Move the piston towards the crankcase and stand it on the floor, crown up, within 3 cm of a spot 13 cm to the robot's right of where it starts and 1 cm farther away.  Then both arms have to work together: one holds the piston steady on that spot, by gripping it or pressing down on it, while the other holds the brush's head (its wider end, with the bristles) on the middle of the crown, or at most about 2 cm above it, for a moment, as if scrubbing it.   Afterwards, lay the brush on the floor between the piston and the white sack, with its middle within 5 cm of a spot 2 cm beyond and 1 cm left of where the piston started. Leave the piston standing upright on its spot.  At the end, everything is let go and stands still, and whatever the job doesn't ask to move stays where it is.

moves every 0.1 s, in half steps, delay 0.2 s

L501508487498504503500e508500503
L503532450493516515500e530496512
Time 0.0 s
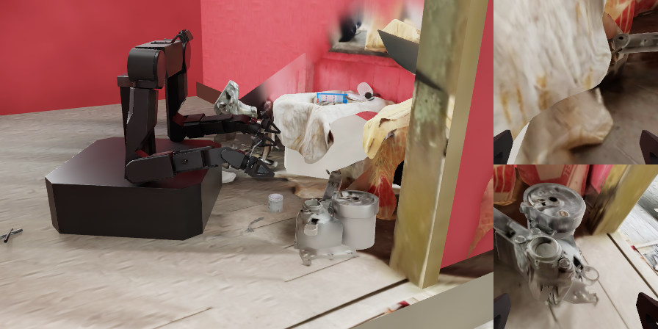C520 R526648637592538490502470405099e406642630 L539649752592539491477531408099e423642786

L500564403488532530500e559490523
L496590379491544540500e589482535
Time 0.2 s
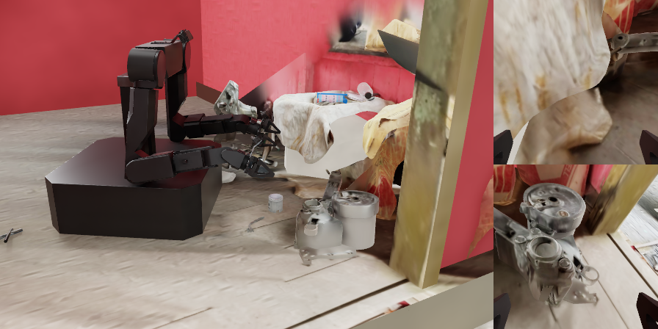C520 R526648637592538490502470405099e406642630 L538650750591541488475528407099e424642786

L481610388498546548500e602472541
L460624410505546555500e602466541
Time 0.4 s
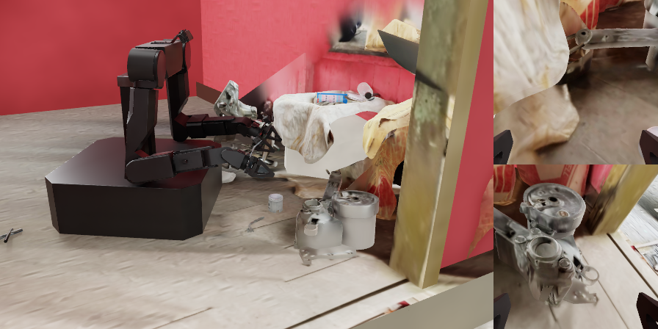C520 R526648637592538490502470405099e406642630 L537656737583549473460518410099e430641788

L446624444512542555500e597460538
L447612483515532550500e582460536
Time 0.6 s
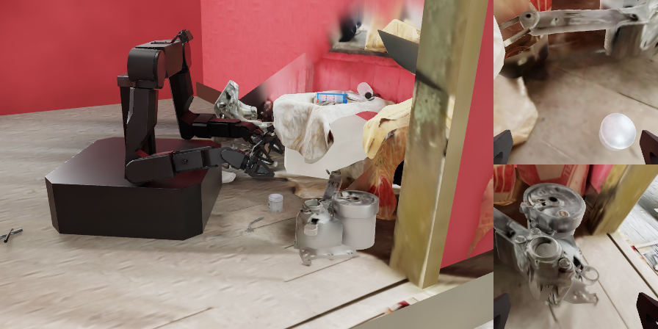C520 R526648637592538490502470405099e406642630 L536663727571558461447509416099e437639790

L457590511517522540500e563464528
L476560523513512525500e539476520
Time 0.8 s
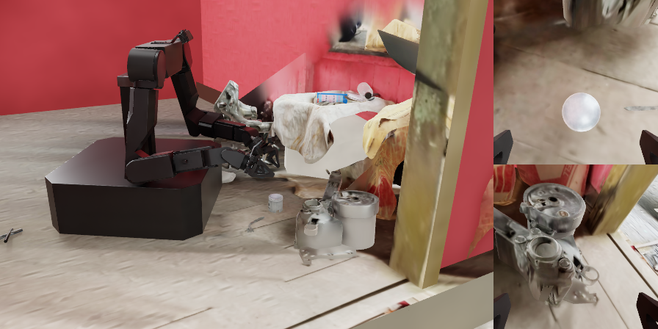C520 R526648637592538490502470405099e406642630 L528676717546573450430495428099e448635794

L493530522508504510500e517486514
L503514518
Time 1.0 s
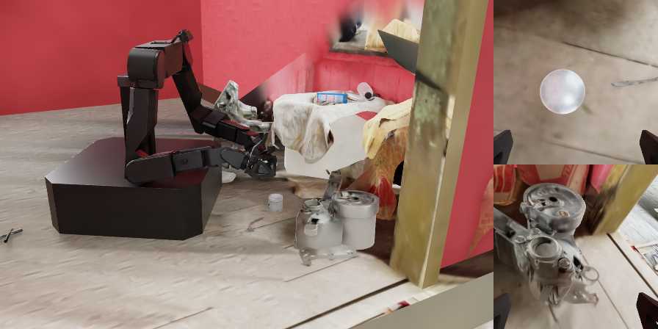C520 R526648637592538490502470405099e406642630 L524684717533580450426489433099e454632796

L503506514
L505506515
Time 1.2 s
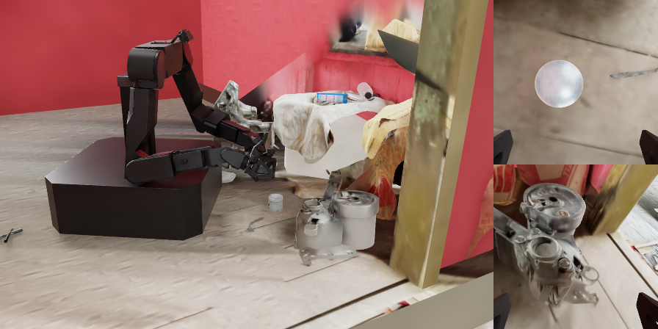C520 R526648637592538490502470405099e406642630 L523686717531581451425488434099e455631797

L505506515
L505506515
L505506515
L505506515
L504504512
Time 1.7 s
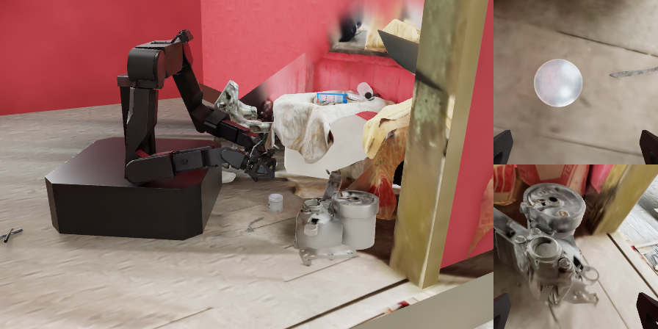C520 R526648637592538490502470405099e406642630 L522686717530582451425488434099e455631797

L503502507
hold
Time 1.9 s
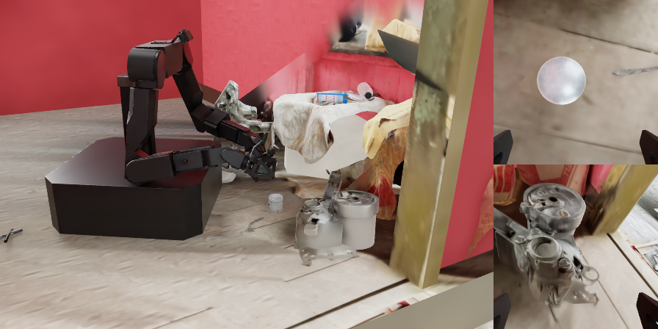C520 R526648637592538490502470405099e406642630 L523686718531582452426489434099e456631797

hold
hold
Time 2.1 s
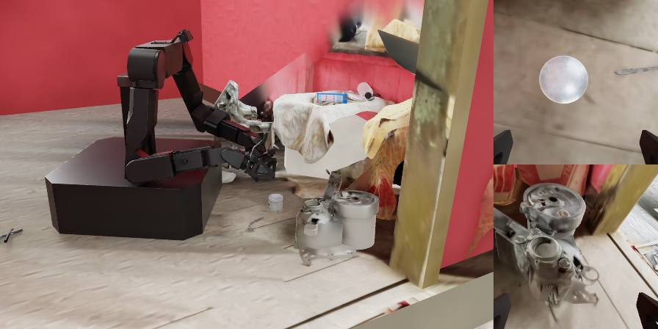C520 R526648637592538490502470405099e406642630 L523686719531582452426489434099e456631797

R504506509503498502500e506500499
R512524536508492510500e520500494
R523548572513482520500e543498489
R532568606516474527500e567496481
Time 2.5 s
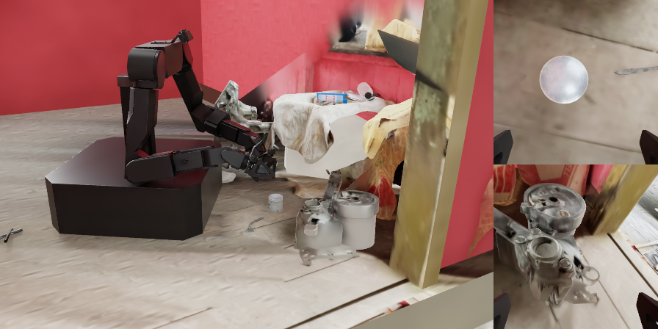C520 R526649638591540491503471404099e407642630 L523686719531582452426489434099e456631797

R528584620515468536500e583492474
R511604631510464547500e593486474
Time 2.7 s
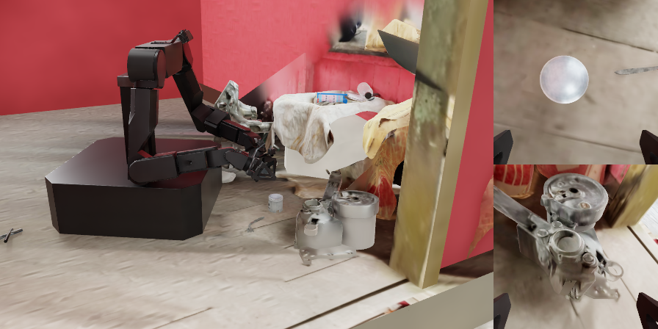C520 R527653644589545497508477403099e409642630 L523686719531582452426489434099e456631797

R494614622504464553500e600480474
R474618607499462557500e602474475
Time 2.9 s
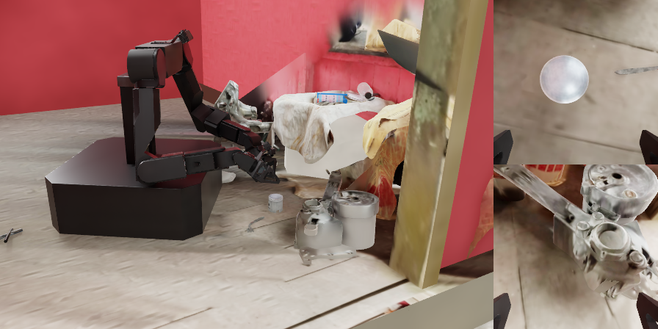C520 R530663661580559514525488404099e419641627 L523686719531582452426489434099e456631797

R456620572491466558500e599468475
R446616537482470557500e593462476
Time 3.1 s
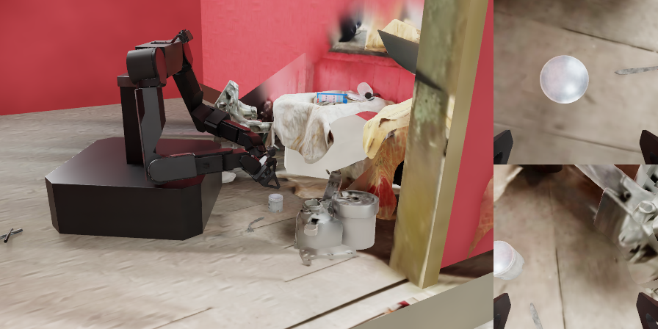C520 R528674675564572526539499408099e428639625 L523686719531582452426489434099e456631797

R444606507477474554500e585460478
R448588481476480549500e576462482
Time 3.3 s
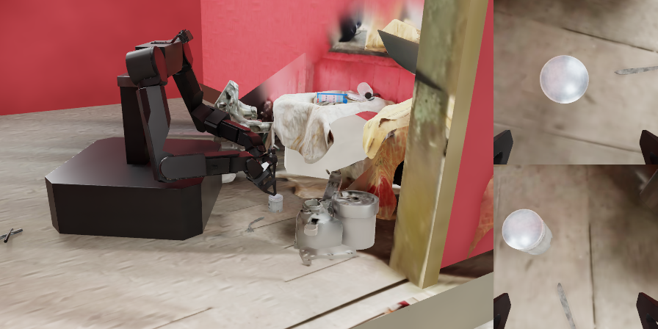C520 R523685683545584532549507413099e438636624 L523686719531582452426489434099e456631797

R458570461477486540500e560464484
R470550455480492528500e545470486
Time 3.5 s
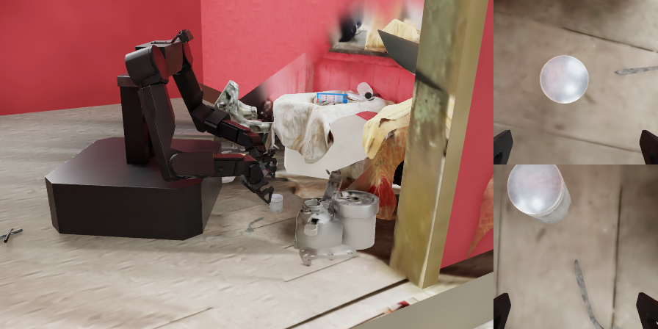C520 R517694685525592530555512417099e446633622 L523686719531582452426489434099e456631797

R484532461485496516500e526480488
R495514475491498506500e512490493
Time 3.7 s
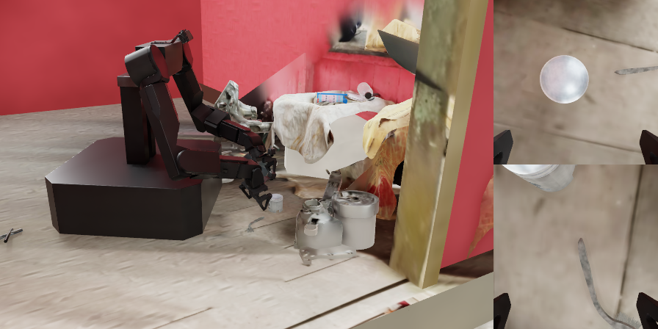C520 R513700683511596525557514419099e451630621 L523686719531582452426489434099e456631797

R502504485
R504500490
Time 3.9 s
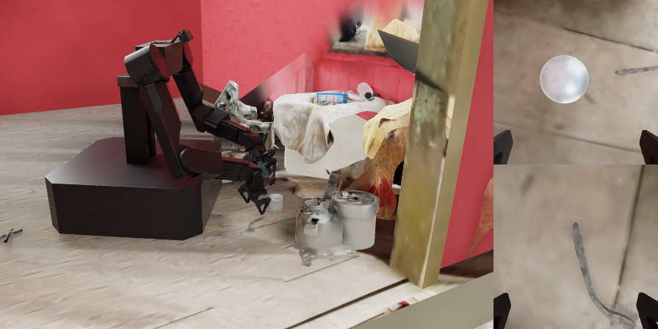C520 R511702681507597521558513419099e453629621 L523686719531582452426489434099e456631797

R502500489
R502500489
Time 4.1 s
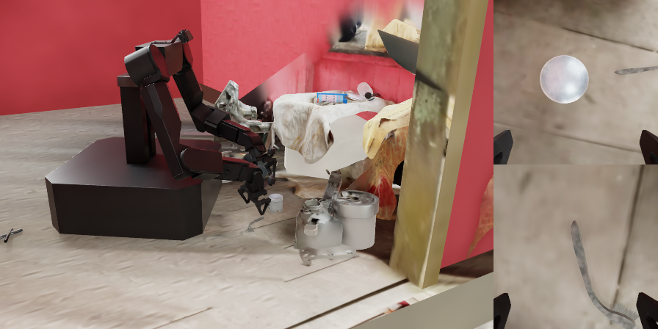C520 R511703681506598521558513419099e453629621 L523686719531582452426489434099e456631797

R504500490
R504500490
R502500489
R502500489
R502500489
R502500489
R502500489
R504500490
R504500493
hold
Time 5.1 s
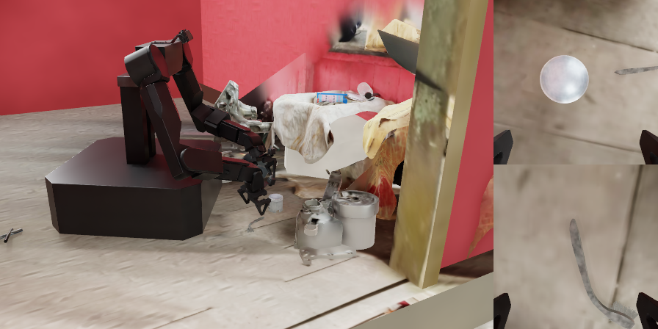C520 R511703680506598520558513419099e453628621 L523686719531582452426489434099e456631797

hold
hold
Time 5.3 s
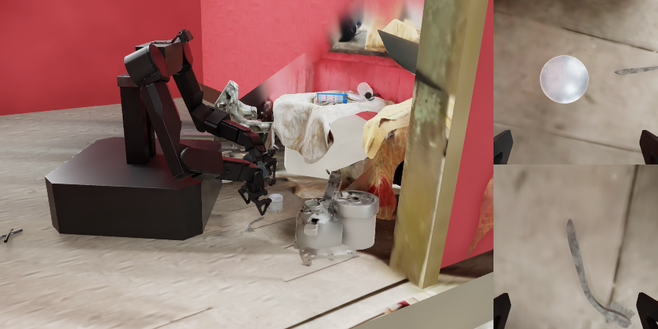C520 R511703679507598520558513419099e454628620 L523686719531582452426489434099e456631797

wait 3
R500504500497496501500 L504508498499506497500
R500508500494492501500 L509516496500510496500
R501514503492488502491 L517530496502514494500
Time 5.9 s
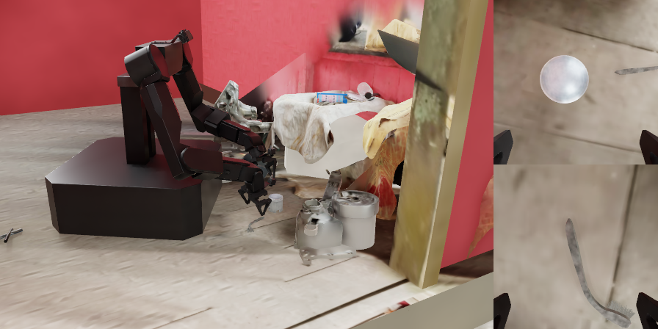C520 R511703679506598519558512419099e454628620 L523686719530582452425489435099e456631797

R502518508489486502491 L520540494501518491500
R500522512487484501491 L523552491503520492500
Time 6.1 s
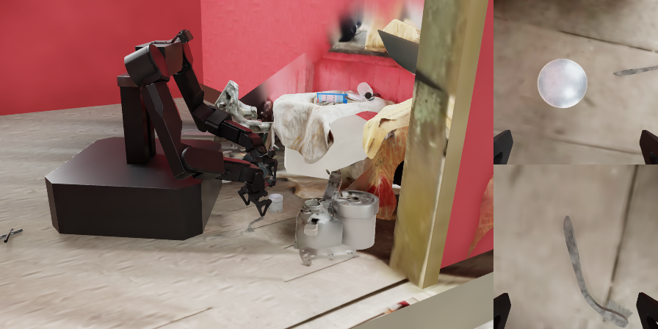C520 R511704678505598517560511421097e455627620 L524688718530581449422490438099e458630797

R500520526490482501500 L522556483503520492500
R498520532492482502492 L523556475502518494500
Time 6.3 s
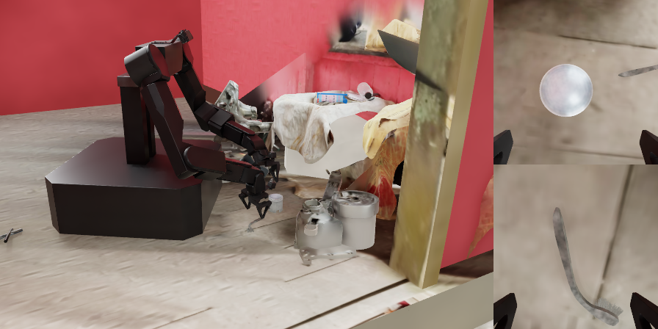C520 R511706676503599512563507423089e457627621 L527691718530580447418494444099e462629796

R501520529490484501495 L516552463499516497500
R502514523496490500500 L508536469501510498500
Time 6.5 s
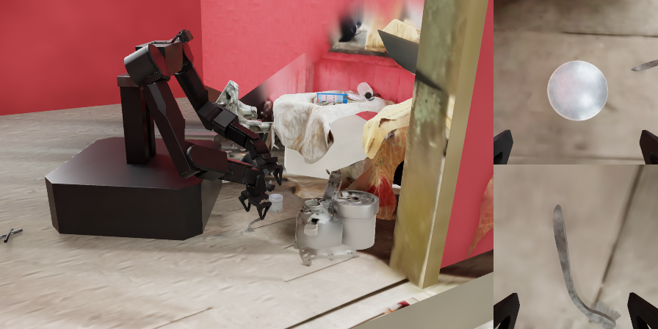C520 R511708676502600509566505425085e459626622 L529695719530579447415497448099e465627795

R499512523497492501496 L503532476500506500500
R500512522497492501495 L501528472498508499500
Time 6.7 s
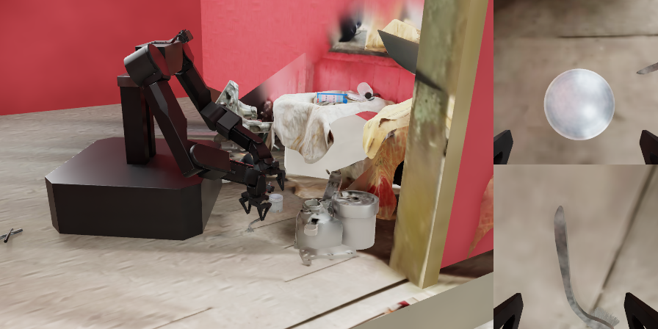C520 R511711677501600504571502429080e461626625 L532701716528579445411499454099e470627791

R502510527498492499500 L502526471500506500500
R503508528498492499495 L503518466
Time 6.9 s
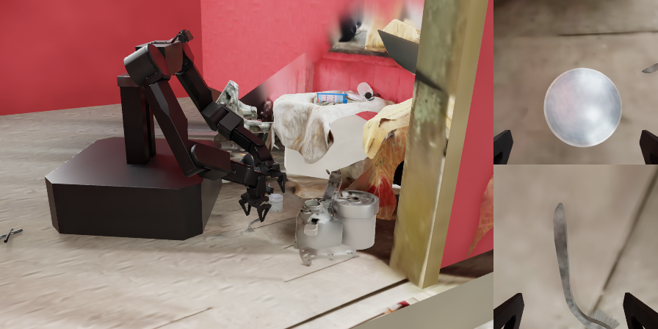C520 R511712676501600503571501430078e462626626 L533702716528578444411499455099e471626789

R500508526500494500495 L499516471498504499500
R501506524 L497516472
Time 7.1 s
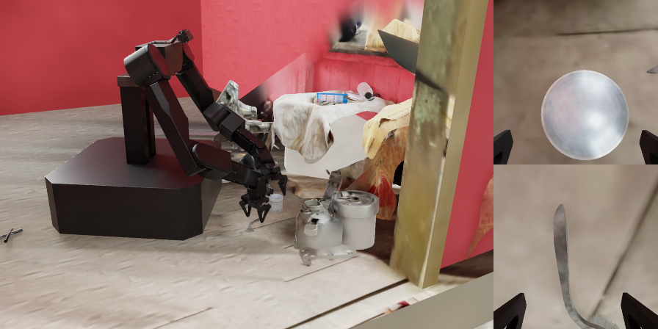C520 R511713676500600501573500432074e463626627 L534706714527578444410500456099e474626786

R501502524 L496510473
R501502524501494498496 L497508472
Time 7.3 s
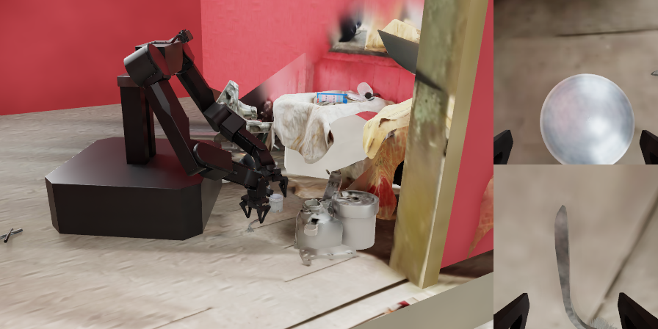C520 R511714676500600500574500432070e463626628 L534707713527578444410500457099e475626784

R502504527501494498500 L498506470498506499500
R502504530 L497506472
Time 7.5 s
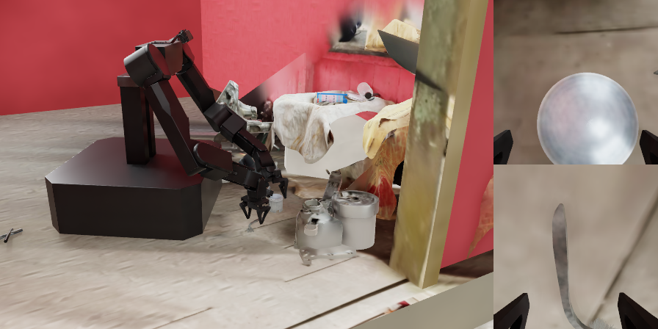C520 R511715676500600500574500433069e463626628 L534708713527578444410500457099e476626783

R501502529503496499495 L497506472
R502502527503496499495 L496506473
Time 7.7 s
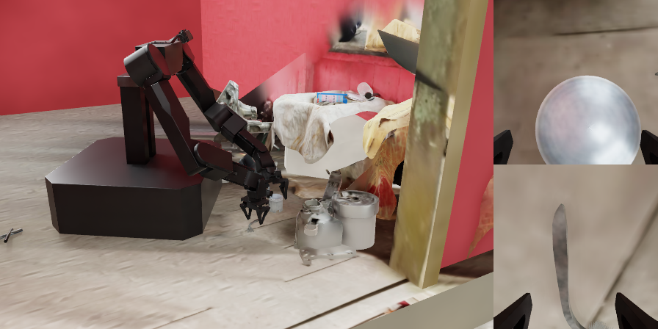C520 R511716676500600499575499433065e464626629 L535709712527578444409501458099e476626782

R503500525 L494504472
R503498525 L495500475
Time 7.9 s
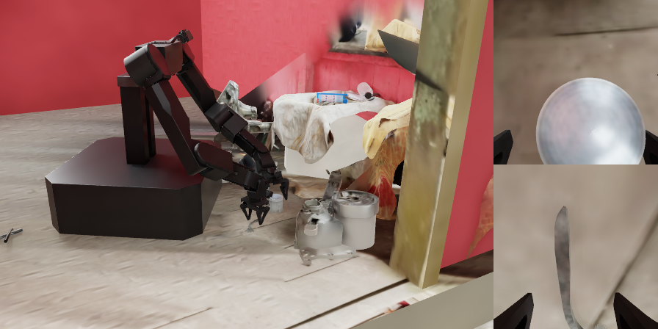C520 R511716676500600499575500434062e464626630 L535710712527578444409501458099e477626781

R502496527 L495498475
R502496527 L495498475
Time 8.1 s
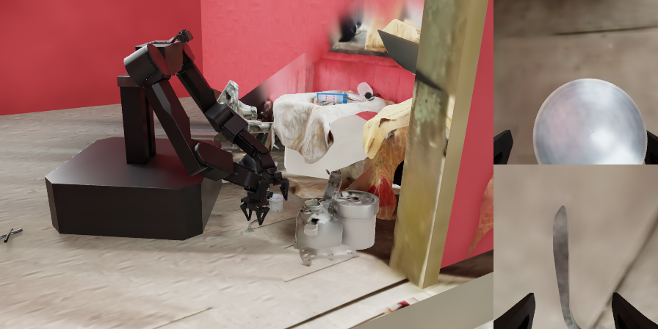C520 R511717676500600499575500434060e464626630 L535710712527578444409501458099e477626780

R500498522 L495498475
R501498517 L495496475
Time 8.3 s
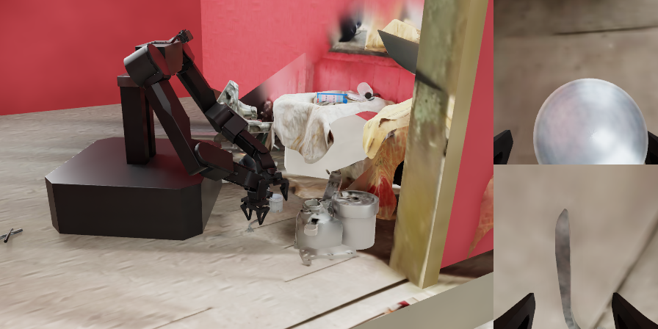C520 R511716677500600499575500434060e464626630 L535710712527578444409501458099e477626780

R500498514 L493496474
R502498515 L493496474
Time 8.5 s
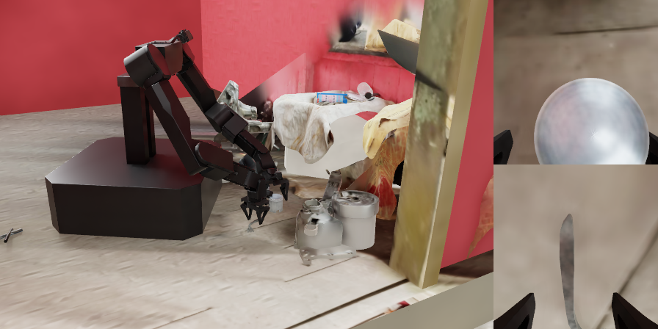C520 R511716678500600500575500434060e464626631 L535710712527578444409501457099e477626780

R499498516 L493496474
R502498515 L493496474
R501498517 L493496474
R501498517 L495496478
R501498517 L496498488
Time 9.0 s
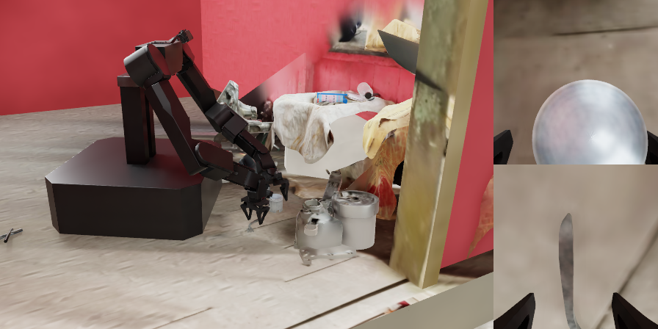C520 R511716677500600500575500434060e464626631 L535710711527578444409501458099e477626780

R501496517 L498500496
R500496514
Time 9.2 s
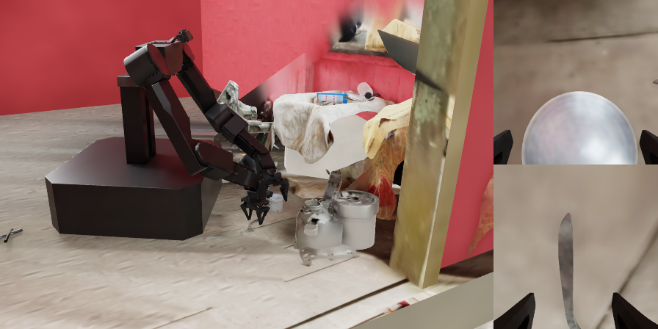C520 R511716678500600500575500434060e464626631 L535710709526578443409500459099e477626779

R500498507
hold
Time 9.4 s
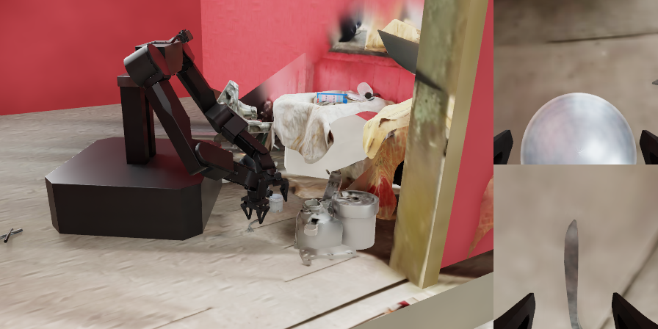C520 R511716679500600500575500434060e464626631 L535710709526578443409500459099e477626779

hold
R500498504
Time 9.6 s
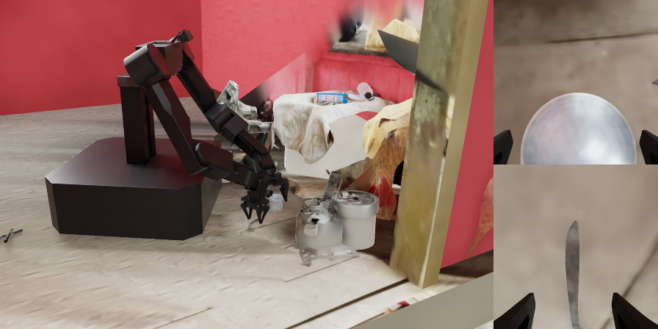C520 R511716679500600500576500434060e464626631 L535710709526578443409500459099e477626779

R500498504
hold
R499504502500500500494 L498500499500500500493
R499508502500500500494 L498500499500500500493
R500512504500500500491 L498500499500500500488
R499514502500500500494 L500500500500500500492
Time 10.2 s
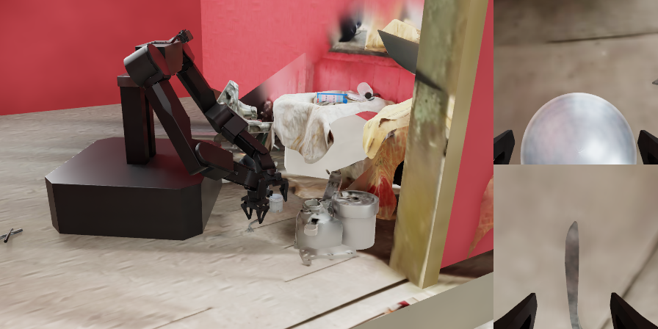C520 R511716679501600500576500434056e465626632 L535710709526578443409500459094e477626779

R498510499500500500491 L501500498500500500488
R499508497500500500495 L500500500500500500493
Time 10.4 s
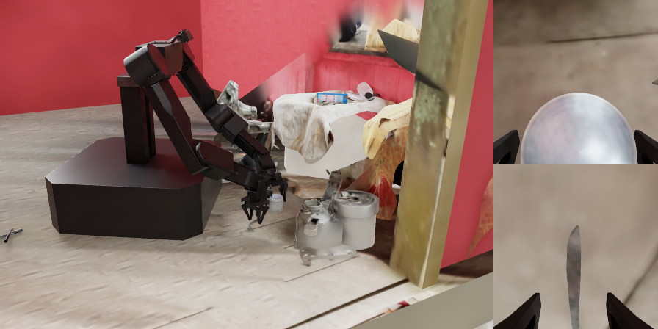C520 R511718680501600501576500435049e465626632 L535710709526578443409500459086e477626779

R498508496497500501460 L498500499499500502460
R499508494497502501460 L498500499500500500463
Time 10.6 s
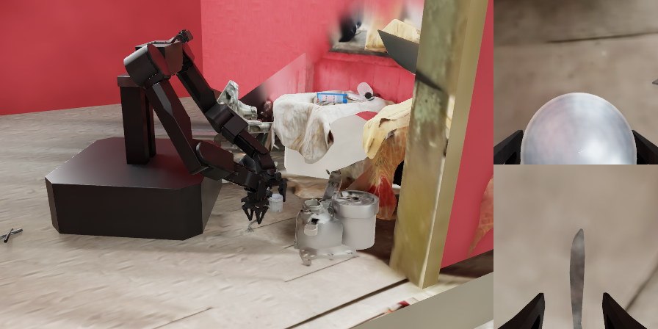C520 R511718680501600501576500435045e465627633 L535710709526578443409500459080e477626779

R496506495497502501472 L501500498500498500477
R496506491497502501493 L501500498500500500479
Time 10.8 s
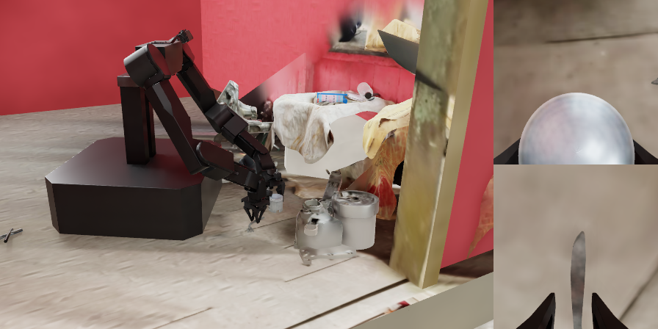C520 R511718681501600501577500436018e465626633 L534710709526578443409500459062e477626779

R495506490499502502494 L501498498500500500479
R494506491499502502494 L498500499500500500479
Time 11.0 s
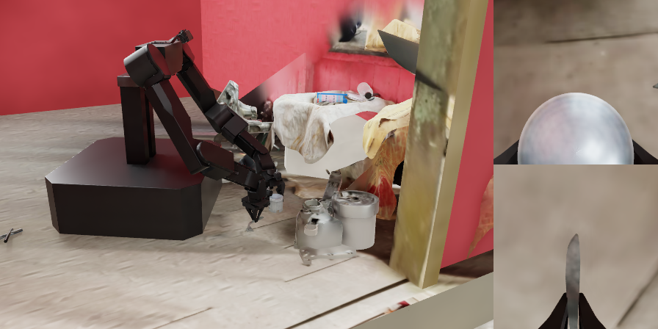C520 R511718681501600501576500436008e465627633 L534710709526578443409500459062e477626779

R494506491
R494506491
R494506491
R494506491
R494506491
R496504491
R497504493
R499504494
R497504493
R497502493
R497502493
R499502494
R499504494
R499504494
R497504493
R497504493
R497492493499498502494
R495482492499494502493
R497466493500488500494
R497454493501484498493
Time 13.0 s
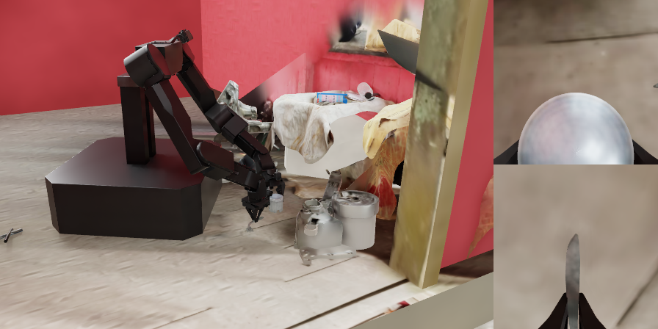C520 R511718681501600501577500436008e465626633 L535710709526578443409500459062e477626779

R498442496502476497494 L501498498
R502434497503470495494
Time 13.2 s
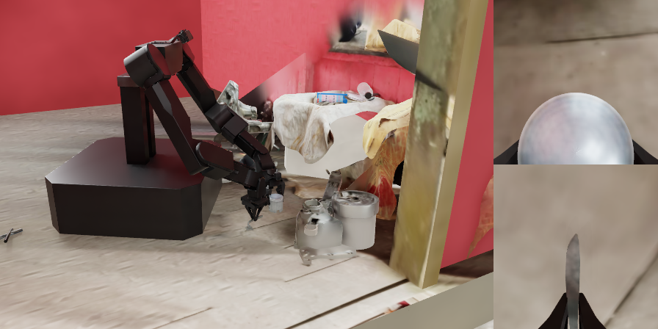C520 R510715680500600500579500438008e465626631 L535710709526578443409500459062e477626779

R508432495503466492493 L501488491
R509436494503462492494 L498478485
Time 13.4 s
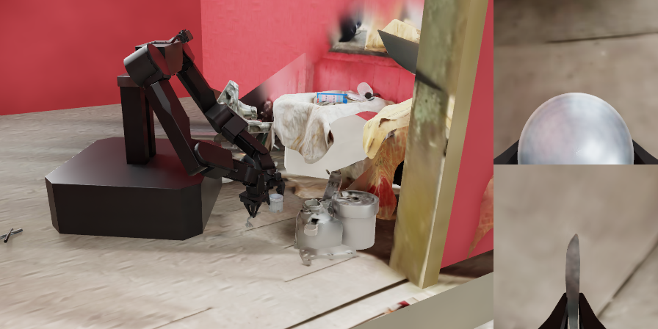C520 R509710679499600500584501446008e464625627 L535710709526578443409500459062e477626779

R504448493502460494494 L499468468
R504456490500460496494 L499466461
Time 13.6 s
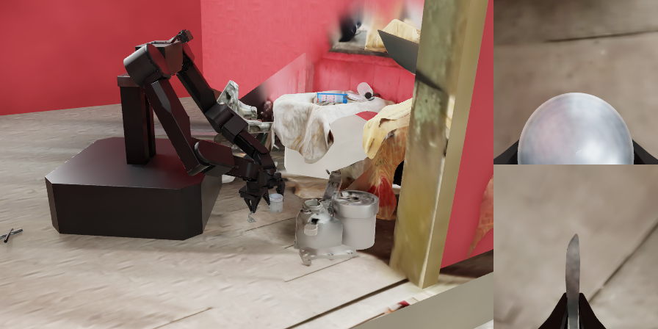C520 R509705679501600501590500456008e465622623 L534709709525579445409501460062e477626779

R506464487500460496494 L500470448
R507470485502462494494 L497474430494502501490
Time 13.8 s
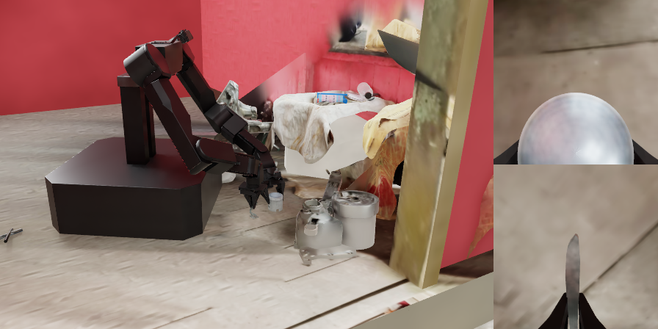C520 R509701678501600502595500469008e467619620 L534707706525580445408501460062e477626779

R508476484500462493493 L494482416494504501490
R502482485500460493494 L497490420
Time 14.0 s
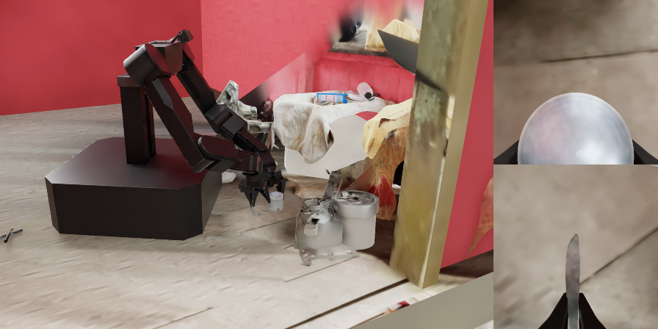C520 R509698678501600502599499483008e469616618 L534705702526580445409502460062e477627777

R504484486500462496494 L503502436
R504484486502462497493 L508512450500500500490
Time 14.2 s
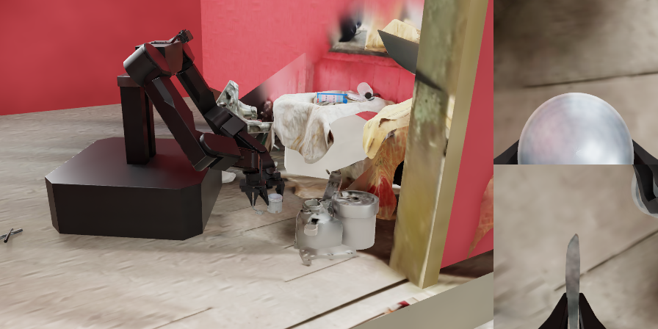C520 R509697677503600503600497497008e471613617 L532703693524578443408500461062e477628772

R508486484500462496494 L508520465
R506486483499462497494 L507524471
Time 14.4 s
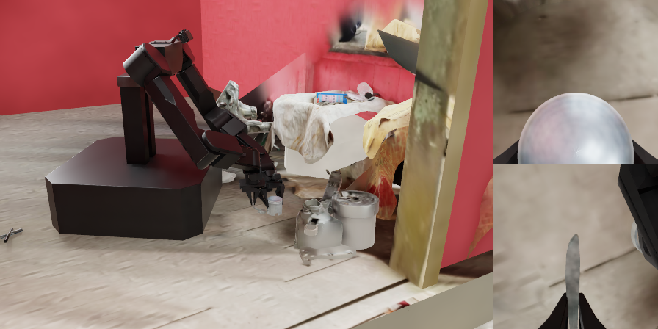C520 R509696676503600505599496511008e473611616 L532703686524577441408500461062e478628767

R504488486499462497494 L507522481504500500490
R506488487500462496494 L509522487
